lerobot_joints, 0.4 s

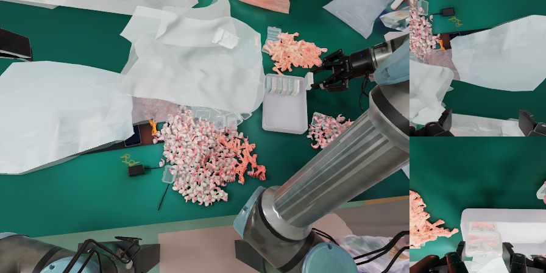R joints 44 -62 99 -96 -55 -136, 547 -400 83, 12 69 -71, -99 16 0, 54. L joints 72 -127 112 -103 -81 -16, 373 313 432, 48 1 -88, -1 100 1, 88. Camera 90 11 771, 36 -5 -93, -5 -100 4
{"right_j1.pos": 44.5, "right_j2.pos": -62.4, "right_j3.pos": 98.8, "right_j4.pos": -96.5, "right_j5.pos": -55.2, "right_j6.pos": -135.6, "right_grip.pos": 61, "left_j1.pos": 72.2, "left_j2.pos": -126.5, "left_j3.pos": 112.0, "left_j4.pos": -102.5, "left_j5.pos": -80.8, "left_j6.pos": -16.1, "left_grip.pos": 100}

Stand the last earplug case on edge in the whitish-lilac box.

{"right_j1.pos": 44.9, "right_j2.pos": -61.0, "right_j3.pos": 98.8, "right_j4.pos": -97.1, "right_j5.pos": -55.1, "right_j6.pos": -136.3, "right_grip.pos": 15, "left_j1.pos": 72.2, "left_j2.pos": -126.5, "left_j3.pos": 112.0, "left_j4.pos": -102.5, "left_j5.pos": -80.8, "left_j6.pos": -16.1, "left_grip.pos": 100}
